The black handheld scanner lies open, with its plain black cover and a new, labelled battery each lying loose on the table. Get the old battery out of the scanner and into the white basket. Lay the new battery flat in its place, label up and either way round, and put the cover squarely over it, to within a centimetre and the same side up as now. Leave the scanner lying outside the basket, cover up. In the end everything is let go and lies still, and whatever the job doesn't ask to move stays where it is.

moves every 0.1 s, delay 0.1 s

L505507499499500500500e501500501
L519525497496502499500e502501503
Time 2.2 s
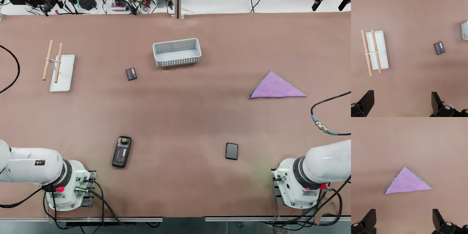C569 R638647412503599490600496498088e639592300 L388641408501600492600498495088e378591296

L539553491492503498500e505502507
L563584481487505496500e509504512
L583613465482505495500e512505516
L564588470486503497500e510504512
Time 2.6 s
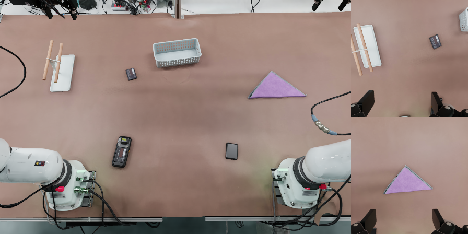C569 R638647412503599490600496498088e639592300 L398656404502599483599496491088e379591298

L567598453484503498500e512505512
L569606431482503498500e513505511
L552579442486501498500e510503506
L553592419483501500500e512504507
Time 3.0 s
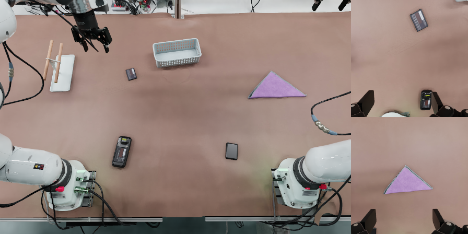C569 R638647412503599490600496498088e639592300 L419688390503594465599492486088e383593303

L548597398481501502500e515505508
L535572418486500502500e511503505
L530577401484500505500e514505506
L520573389484500506500e515505506
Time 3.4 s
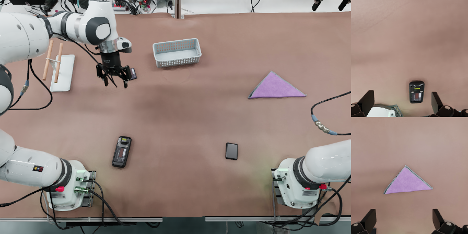C569 R638647412503599490600496498088e639592300 L433716363499586448598491484088e387595306

L512572377483500508500e517506506
L506551408488499506500e512504504
L498541416490499507500e511504503
L495529432492499506500e509503502
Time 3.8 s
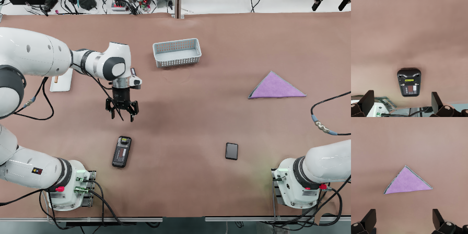C569 R638647412503599490600496498088e639592300 L437736331492575435598496483088e392597309

L495520447494498505500e507502500
L498512467497498503500e505501499
L502506484
L504501494
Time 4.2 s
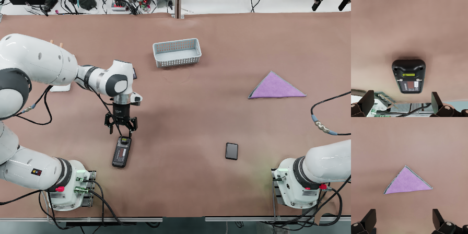C569 R638647412503599490600496498088e639592300 L434743316488570430598500482088e394598309

L505500497
L505500497
L505500497
L504500497
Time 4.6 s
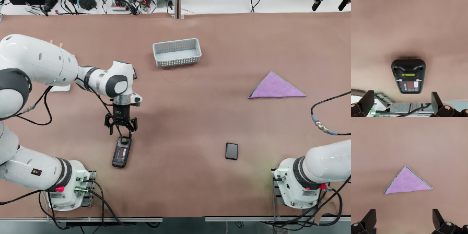C569 R638647412503599490600496498088e639592300 L435743316488571430599500483088e394598309

L503500497
L501500497
L500500498
hold
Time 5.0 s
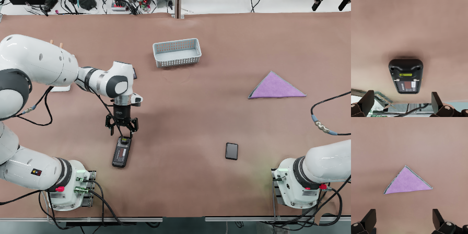C569 R638647412503599490600496498088e639592300 L436743315489571430599500485088e394598309

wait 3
L499500493
L499502486
L499511483
L498519483
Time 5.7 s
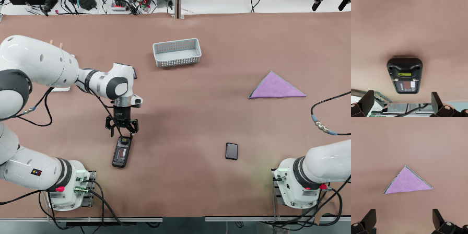C569 R638647412503599490600496498088e639592300 L436744312489570430599500485088e394598309

L498524489
L499528494
L501527497
L501526499
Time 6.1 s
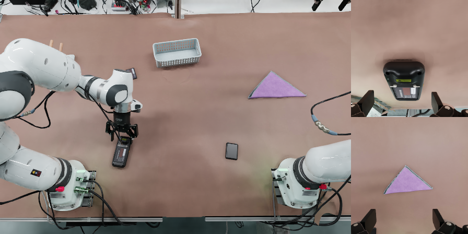C569 R638647412503599490600496498088e639592300 L435749309489572431599500485088e395599310

L501522500
L500518502
L500513504
L500509505
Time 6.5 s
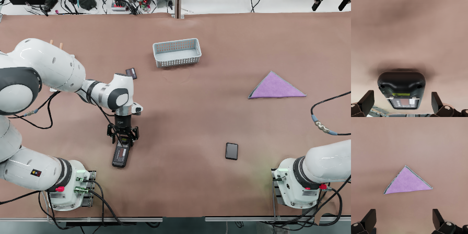C569 R638647412503599490600496498088e639592300 L435755308490571431599500486088e397602314

L500506506
L500506506
L500505506
L500505506
L500505506499501501460
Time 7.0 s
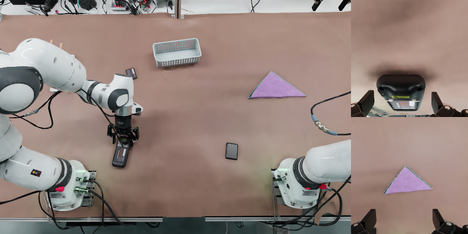C569 R638647412503599490600496498088e639592300 L435755308491572431599500486088e397602315

L499505504499502501460
L498503502499502501460
L499501500499501501460
L499501500500500500460
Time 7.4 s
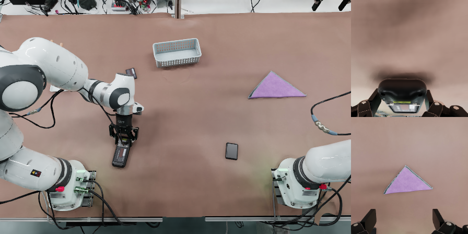C569 R638647412503599490600496498088e639592300 L436756309490571430599500485070e397603317

L499501500500500500460
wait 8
L500492501
L501482502502501500490
L506471508504503500490
L511459515506505499490
L519452524508507499490
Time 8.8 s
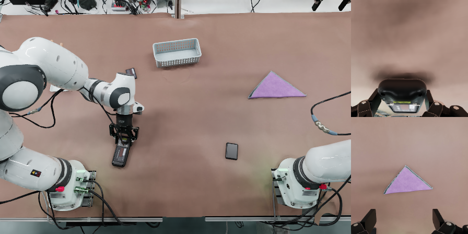C569 R638647412503599490600496498088e639592300 L436755311489572431599499483070e397603315

L523449528510509499490
L526452531511510498490
L528457531511510498490
L528461531511509498490
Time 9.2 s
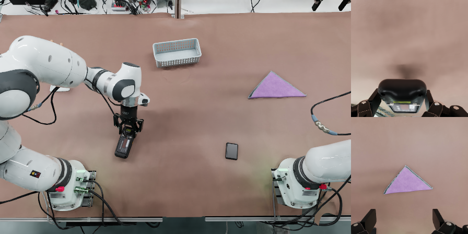C569 R638647412503599490600496498088e639592300 L443746322484579440597499474070e397600311

L528464531510509498490
L528466531510510497490
L528466532510510497490
L529466532510510496490
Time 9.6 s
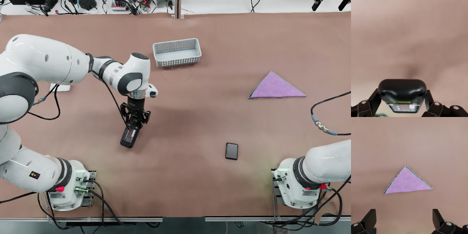C569 R638647412503599490600496498088e639592300 L451741334482585451593500464070e398599309

L530466532510510496490
L530467532510510496490
L531467532509511495490
L531468532509511494490
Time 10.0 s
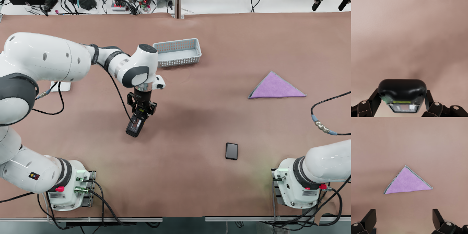C569 R638647412503599490600496498088e639592300 L459735345481591463590501456070e399599308

L532470533509512494490
L533471534509513493490
L534472535509513492490
L535473536509514491490
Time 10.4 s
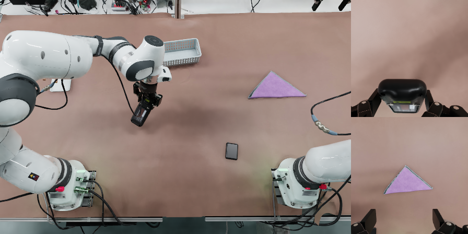C569 R638647412503599490600496498088e639592300 L465730355482595474585502448070e400599308

L534473537509514491490
L534472537509514491490
L534471537509514490490
L534471537509514490490
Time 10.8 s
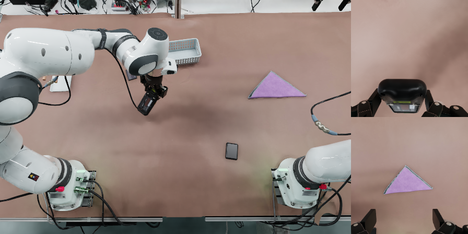C569 R638647412503599490600496498088e639592300 L474726368487598487578501437070e401601310

L533470538509514490490
L531470539509514489490
L530470541509514489490
L528470543509514489490
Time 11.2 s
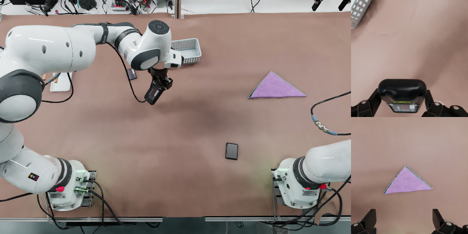C569 R638647412503599490600496498088e639592300 L482722379496600497569501428070e402602312

L527470545509515488490
L527470546508515488490
L527470546508515487490
L527470546508514487490
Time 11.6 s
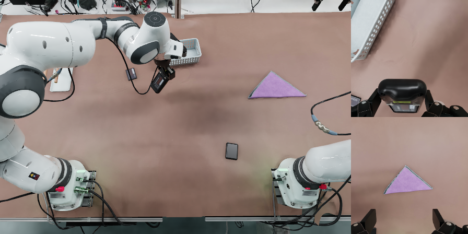C569 R638647412503599490600496498088e639592300 L488718393506600505559501419070e401604315

L528469545508514486490
L528469544507514486490
L529468543506514485490
L530468543505514484490
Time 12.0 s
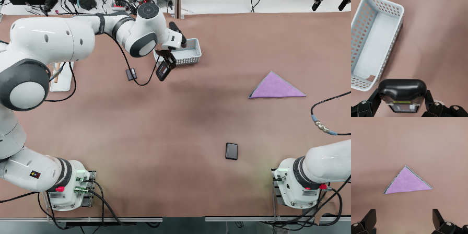C569 R638647412503599490600496498088e639592300 L492715407517598513548503412070e401607320

L530468544504514483490
L530468545504514482490
L530467546504514482490
L530467547504514482490
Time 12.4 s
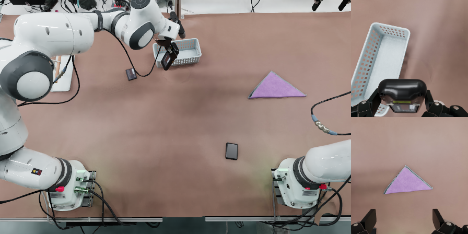C569 R638647412503599490600496498088e639592300 L497713420531594514536502407070e399613328

L530467546503514482490
L527468534502510485490
L526468531501509485490
L524468526501508486490
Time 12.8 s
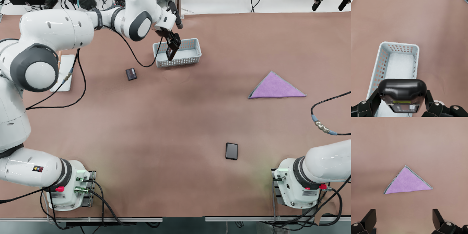C569 R638647412503599490600496498088e639592300 L500712431540591513528502404070e397620335

L523468524501509487490
L520468520500508488490
L518470518500507489490
L518470515500505490490
